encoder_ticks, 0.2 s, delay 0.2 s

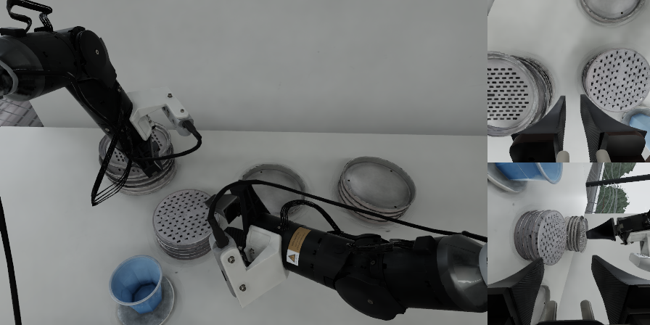R joints 54 102 -40 0 -33 -90, 272 66 120, 56 73 -39, 25 30 92, 65. L joints -6 105 -83 -15 64 54, 385 200 123, 14 -21 -97, -84 -54 -1, 17. Camera 23 48 496, 70 -3 -71, -1 -100 3
2663,3212,1590,2050,1669,1027,65,1976,3241,1098,1877,2775,2662,17

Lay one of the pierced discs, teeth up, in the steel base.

2666,3224,1593,2050,1622,1014,66,1976,3241,1098,1877,2775,2662,16
